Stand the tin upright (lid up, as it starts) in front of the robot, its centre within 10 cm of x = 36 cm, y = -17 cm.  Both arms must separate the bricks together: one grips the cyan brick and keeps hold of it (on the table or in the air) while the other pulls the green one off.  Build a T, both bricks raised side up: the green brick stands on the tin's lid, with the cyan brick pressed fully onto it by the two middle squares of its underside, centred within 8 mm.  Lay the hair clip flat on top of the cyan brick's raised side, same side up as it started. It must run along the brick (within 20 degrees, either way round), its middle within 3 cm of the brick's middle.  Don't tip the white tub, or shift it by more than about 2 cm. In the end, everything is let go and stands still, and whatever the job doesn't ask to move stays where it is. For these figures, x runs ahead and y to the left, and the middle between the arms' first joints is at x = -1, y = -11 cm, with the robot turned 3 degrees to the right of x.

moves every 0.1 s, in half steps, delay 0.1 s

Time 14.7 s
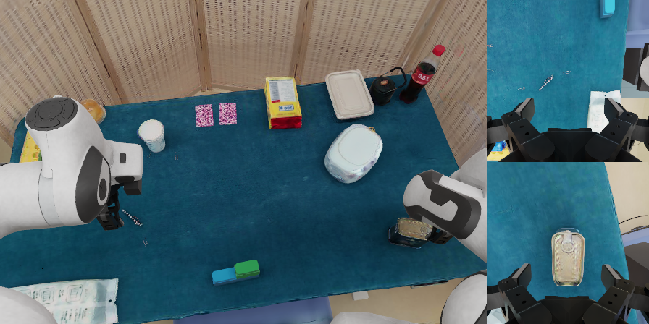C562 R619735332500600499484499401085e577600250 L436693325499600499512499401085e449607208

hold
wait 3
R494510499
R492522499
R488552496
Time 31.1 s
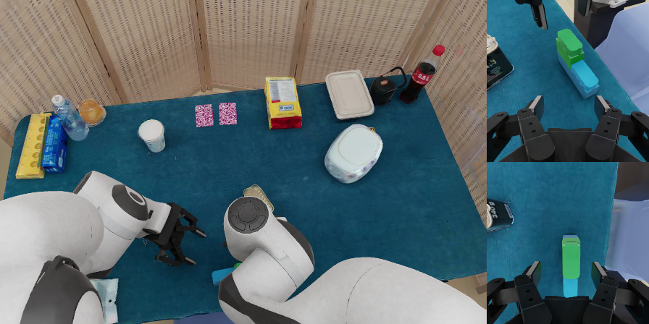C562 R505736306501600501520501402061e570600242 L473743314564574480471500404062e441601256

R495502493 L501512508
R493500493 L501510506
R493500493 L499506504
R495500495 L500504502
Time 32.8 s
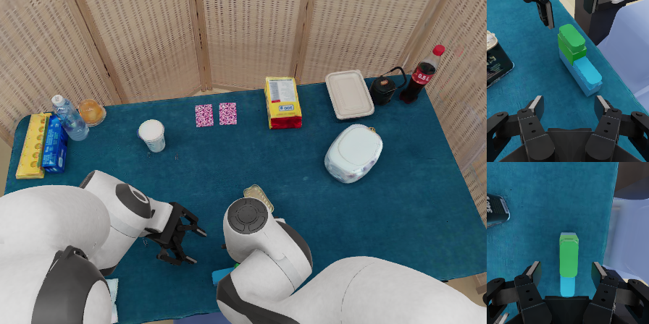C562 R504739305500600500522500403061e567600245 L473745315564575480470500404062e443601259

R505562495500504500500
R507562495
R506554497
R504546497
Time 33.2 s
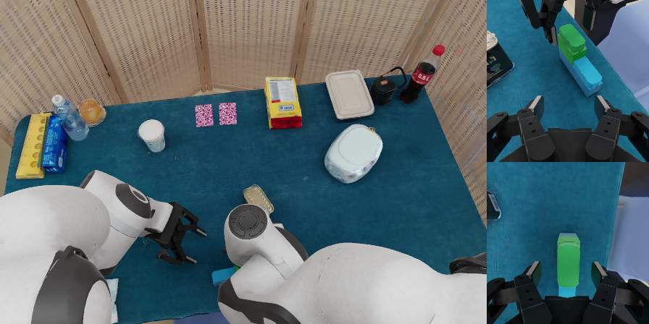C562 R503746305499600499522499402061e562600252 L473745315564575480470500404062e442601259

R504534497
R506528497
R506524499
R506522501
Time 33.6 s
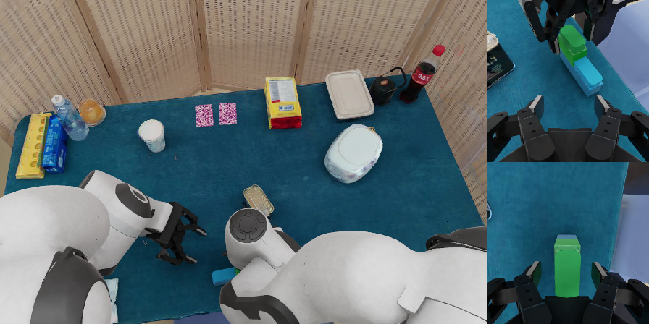C562 R503752304499600498522499402061e558600258 L473744315564575481470500404062e442601259

R506520501
R504520499
R504520499
R504518499
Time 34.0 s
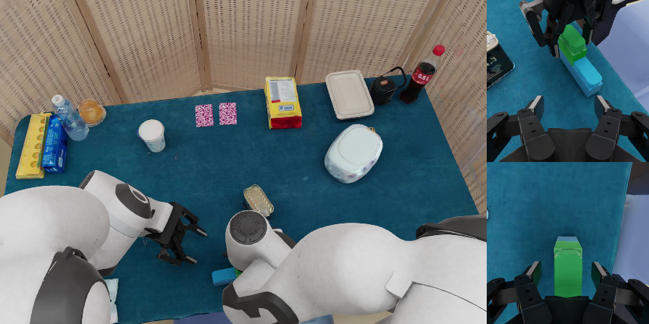C562 R504754304499600499522499402061e556601261 L473744315564575480470500404062e442601258

R504512499
R504508501
R502504500502502498460
R502502500502502498460
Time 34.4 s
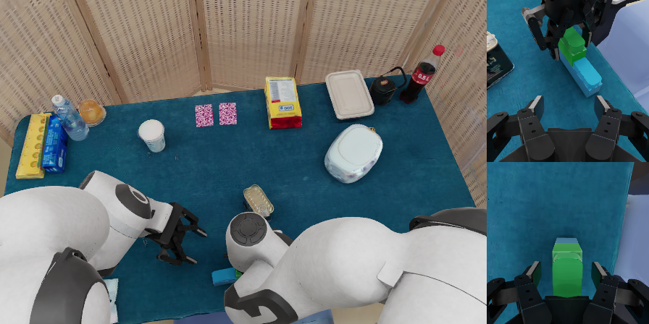C562 R504756304499600499522499402058e555601263 L473744315564575480470500404062e442601258

R502500500502502498460
R502500500502502498460
R502500500502502500461
R502500500502502500471
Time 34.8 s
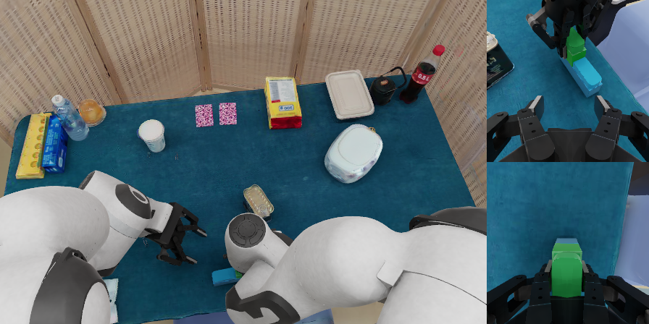C562 R504756304500600500521500402029e555601264 L473744315564575480470500404062e442601258

R502500500500500500471
R502502498500500500471
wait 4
R502500498500504500490
R502500498500508500490
R502500498500522500490
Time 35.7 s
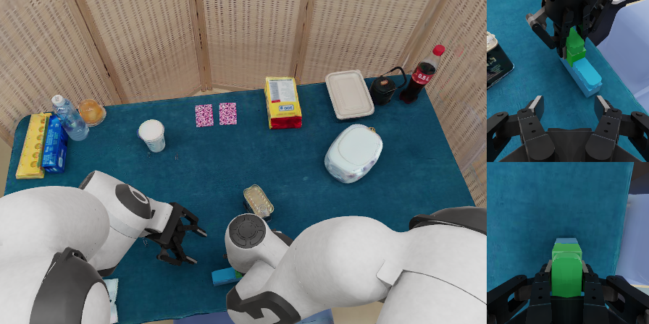C562 R504756304500600500519500402029e555601264 L473744315564575480470500404062e442601258

R502500498500534500490
R502500496500542500490
R502500496500548498490
R503500494498550498490
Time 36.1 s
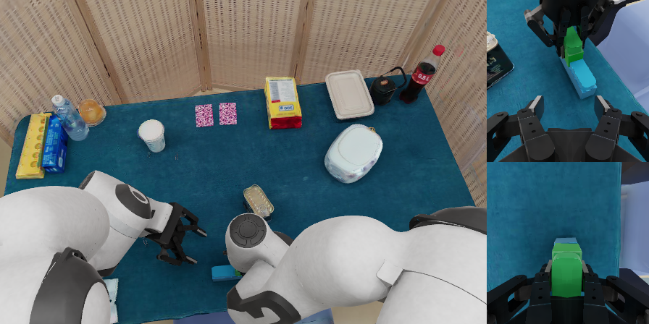C562 R504756305499600500500500400029e555601264 L473744315564575480470500404062e442601258

R503500494498550498490
R503500494498544500490
R503500494498538500490
R503500494498528500490
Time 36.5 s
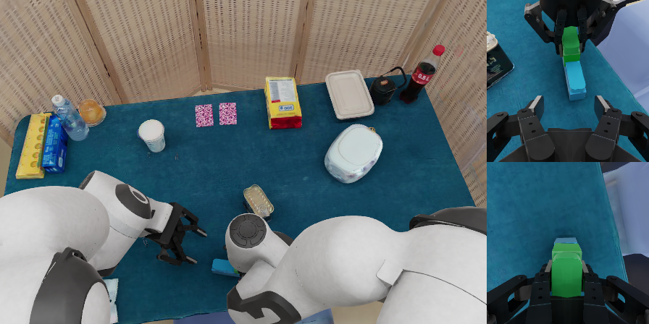C562 R504756305499600500478500403029e555601264 L473744315564575480470500404062e442601258

R503500494498522500490
R501500494498514500490
R501500494498508500490
R501500494
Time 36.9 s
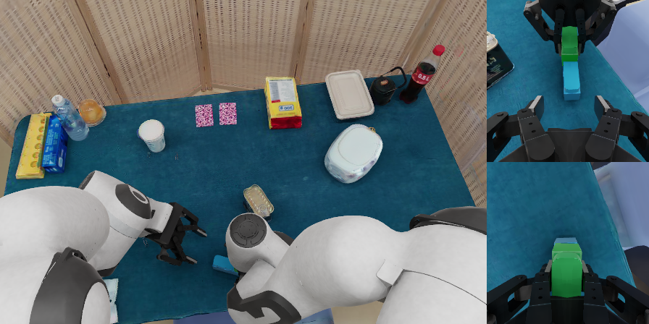C562 R504756305499600500470500404029e555601264 L473744315564575480470500404062e442601258

R501500494
R501500494
R501500494
R501500494
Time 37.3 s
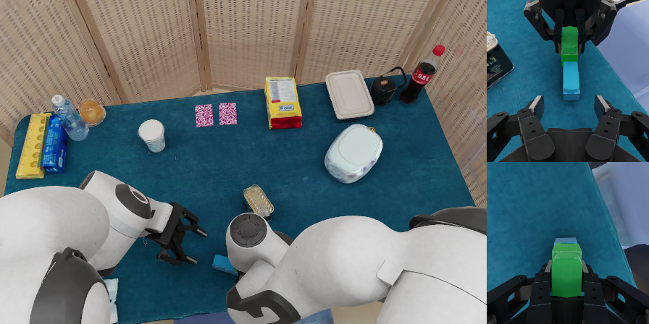C562 R504756305499600500469500405029e555601264 L473744315564575480470500404062e442601258

R501500494
R502500496
R502500496
R502500496
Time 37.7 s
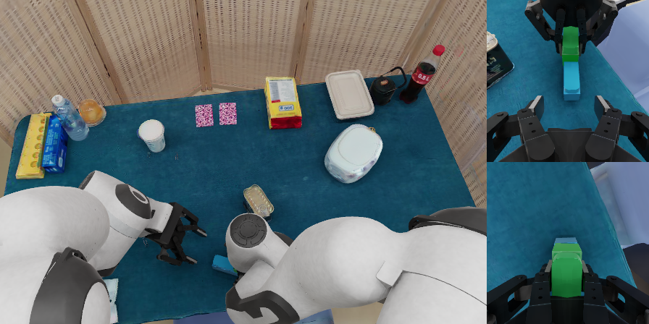C562 R504756304499600500469499405029e555601263 L473744315564575480471500404062e442601258

R502500498
R502500498
R504500499
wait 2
L506508497
L513516494
L530536488
L542556483
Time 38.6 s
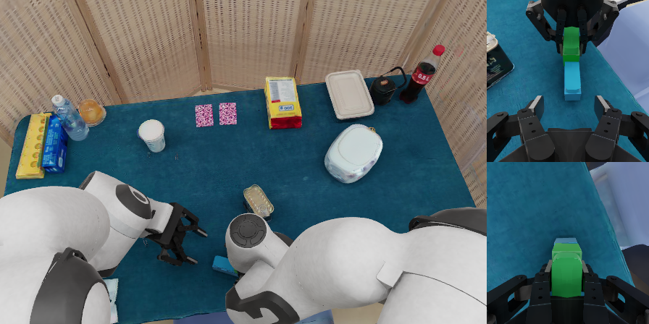C562 R504756304500600499469499405029e555601263 L475745315564574481472500404062e443601260

L549574478500502502500
L547580476
L535570482
L528562487
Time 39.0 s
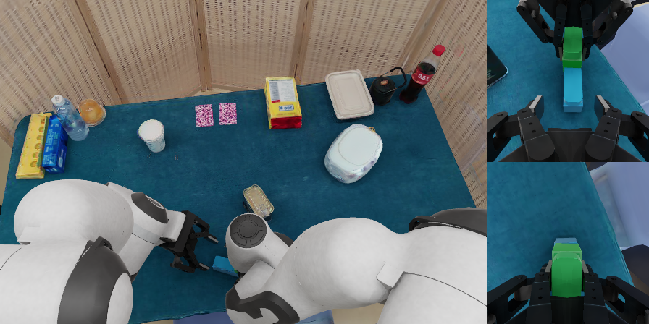C562 R504756304500600499469499405029e555601263 L482753311565574481473499404062e448603265

L523552495
L520546501
L516536504
L513534506
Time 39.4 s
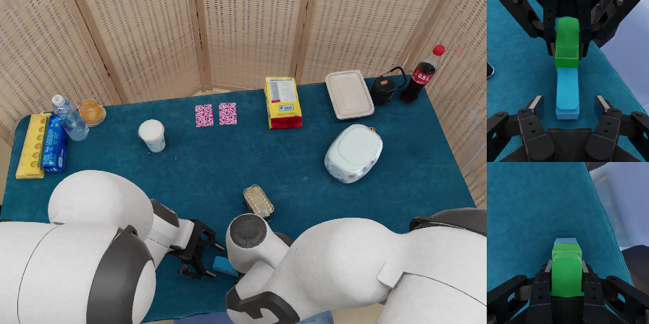C562 R504756304500600499469499405029e555601263 L485757309565574481473498404062e452605271

L513530508
L515530508
L513528506
L513530506
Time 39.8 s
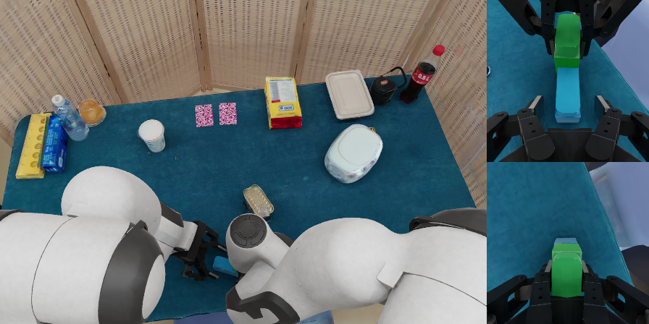C562 R504756304500600499469499405029e555601263 L487759309565574481473499404062e455606273

L516530504
L513528506
L509524505
L505520507
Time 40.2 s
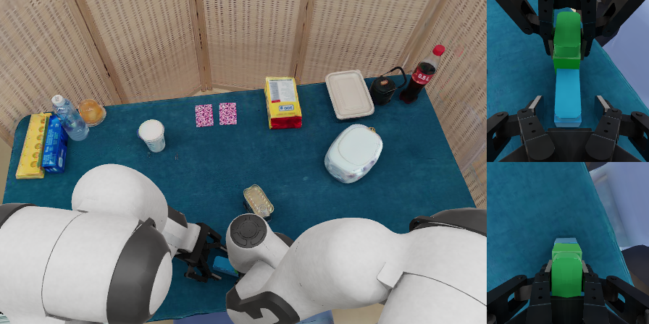C562 R504756304500600499469499405029e555601263 L488761308564574481473498404062e456607275

L505518509504502501460
L505516509504502501460
L503516508504504501460
L503514506504504501460
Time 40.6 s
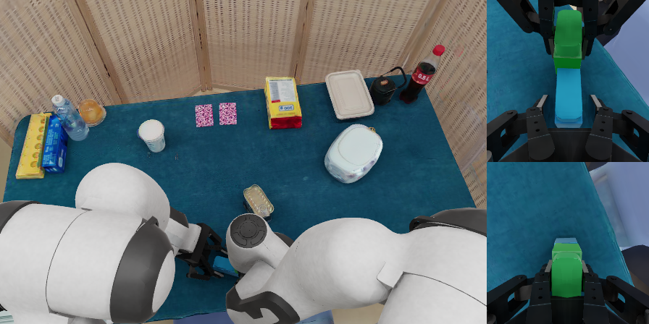C562 R504756304500600499469499405029e555601263 L488762309565574481473499404039e457607276

L501512504502502500461
L502508502500500500470
L500508502500500502471
L500508502500500502471
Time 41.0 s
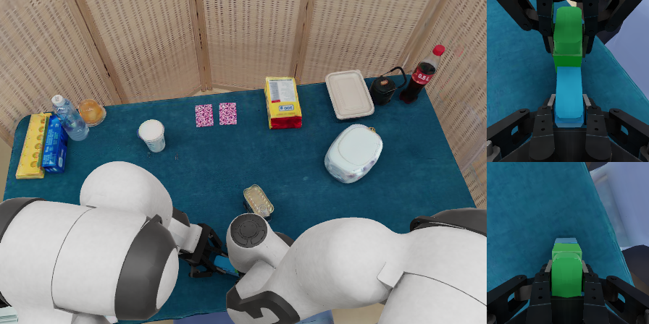C562 R504756304500600499469499405029e555601262 L489762309564574481472500404029e457608276

L500508502
L500508502
L500508502
L500508502
L500508502
L500508502
L500508502
L500508502
L500508502
L500508502
L500508502
L500508502
L500508502
L500508502
L500508502
L500508502
L500508502
R496490499 L500508502
R496480499 L500508502
R496466499 L500508502
R496454499 L500508502
R496430499 L500508502
R498412500 L500508502
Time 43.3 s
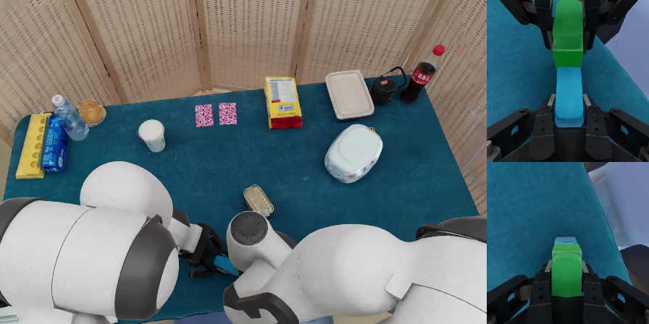C562 R504752304500600499469499405029e558601257 L489762309564574481472500404029e457608276

R498402502 L500508502
R502400502 L500508502
R506418501 L498508502500500502533
R508438501 L498508502500500502533
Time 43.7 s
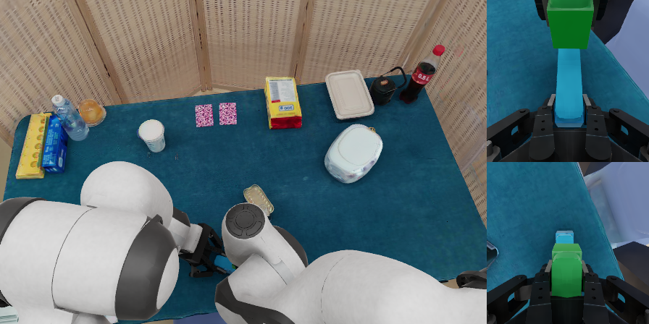C562 R503741304500600499469499405029e565600247 L489762309565574481472500404029e458608277

R508462499 L498508500500500502533
R506480497 L500504500500500500524
R506490497 L496488501500500498514
R506496497 L489474505500500498505
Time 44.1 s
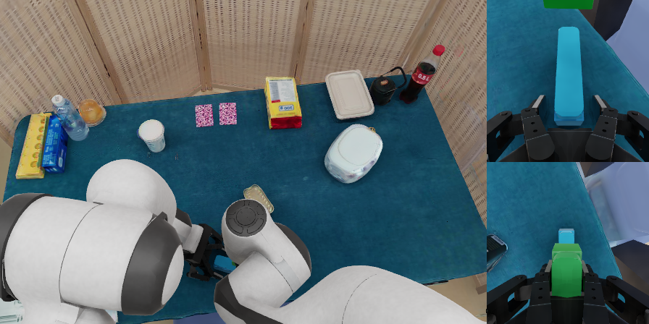C562 R503736305500600501470501405029e569601240 L488764309563575481472500404062e458608278

R507496505498506500490 L473448509
R508494513498510500490 L456424511
R508494515498510500490 L456418511
R510494532498518500490 L452404510
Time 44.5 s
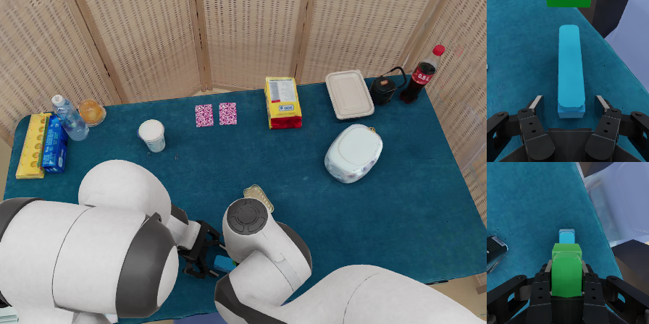C562 R504736305499600500468500405029e569601240 L484760312562576480470500405062e455606274

R512492548498524500490 L449398502499496496500
R512492562498530498490 L448392495499496496500
R513494574498534498490 L440398498500500500500
R512498580498536498490 L433404502501502504500
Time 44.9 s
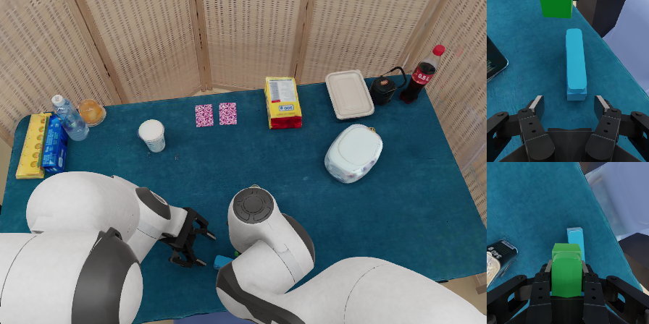C562 R506734312498600501458500409029e568600242 L476750316560578481469500405062e447602264

R512500582497536496490 L429414503501504506500
R513502588497540496490 L424432508502506512500
R512502592497542496490 L417448516504510519500
R511502584496538498490 L426460515503510521500
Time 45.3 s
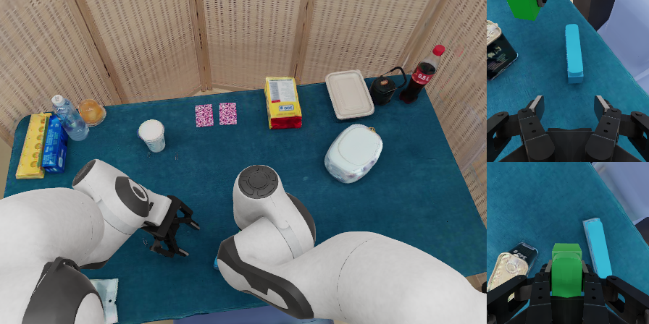C562 R508733323498600501442500418029e565600247 L465741321553583482465502406062e441600255

R513502588496540498490 L421470520505512525500
R514502593496542498490 L416476524507514527500
R512502582497536496490 L423480520507512525500
R512510582497536496490 L418482524511512528500
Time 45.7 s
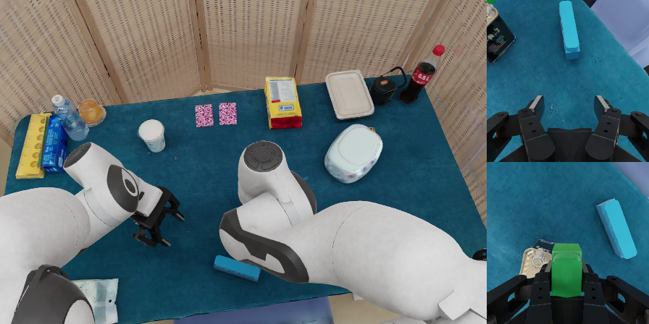C562 R509732334498600501430500429029e562600254 L456739325543588481458501409062e440600252

R511516584497538496490 L414484527512512530500
R511518574496534498490 L423486522511510526500
R510534564496528498490 L418486526511510528481
R509548554496522498490 L412486527512512530481
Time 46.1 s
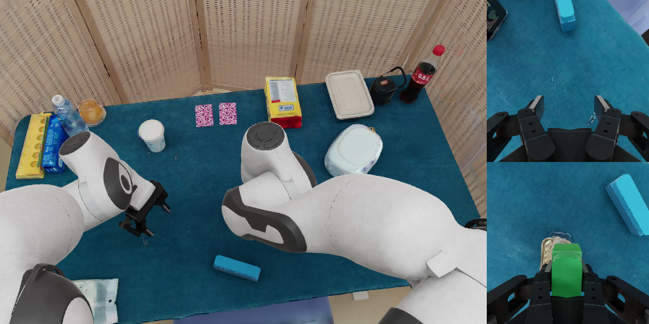C562 R511733345499600500419499442029e561601264 L444738332528595486450502414057e439600252

R507550541498518498490 L418488524511510526485
R502546533500512498490 L414494525513510528494
R501538526500508498490 L408500529515510528500
R499528522502506498490 L416504524513510526500
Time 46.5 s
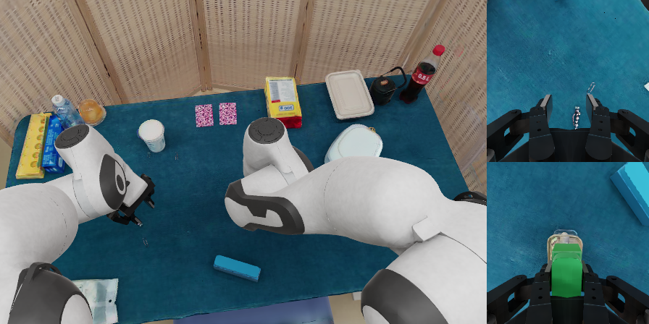C562 R512739347500600499416499446029e559602271 L434737338515599492443502418042e439600253

R499518520502506498490 L425524519511508524500
R502512518504506501490 L433538516509508521500
R502508518 L440546511508506519500
R504506517 L449542502504506515500
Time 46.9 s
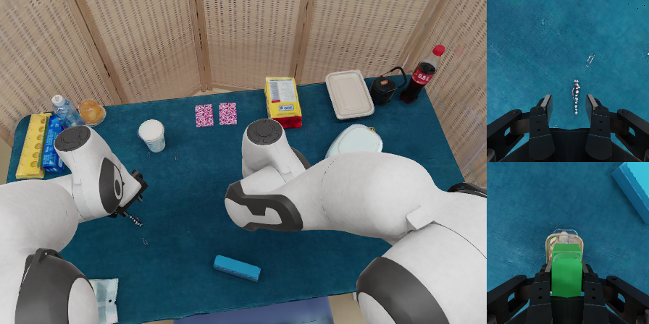C562 R511741348499600499416499447029e559602273 L426741343505600499439502421042e440601257

R504508515 L460540495501504510500
R504508515 L467534492501502506500
R504508513 L473528491
R503506508 L477522491
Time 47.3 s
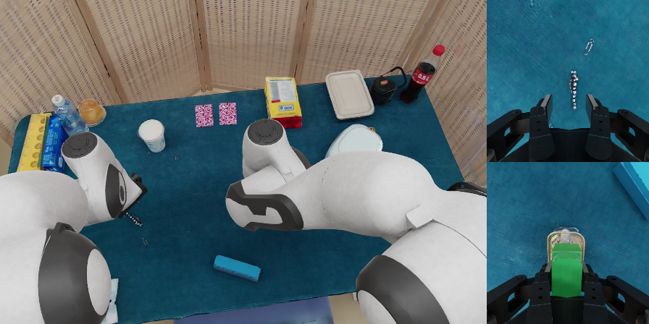C562 R512741349499600500415499448029e559603274 L423746343501600500438500422042e441602264

R499504506 L481520490
R498500504 L483514490500500500500
L485514490
L487514492
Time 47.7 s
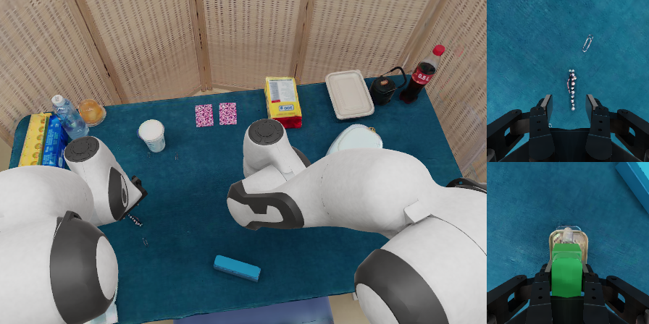C562 R512742350499600500414500449029e559603275 L422750343500600500437500422042e442603267

L487512492
L487508492
L487502492
L487498492
